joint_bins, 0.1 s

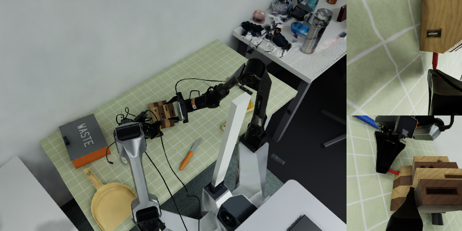R joints 26 98 -30 -25 -34 -30, 333 -76 92, 63 57 -53, 76 -31 57, 64. L joints -25 121 -65 -63 48 44, 299 8 21, -13 -66 -74, -29 -68 67, 0. Camera -321 443 1147, 47 -39 -79, -64 -77 0

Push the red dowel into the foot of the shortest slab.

128 128 128 128 128 128 133 128 129 125 130 128 125 0
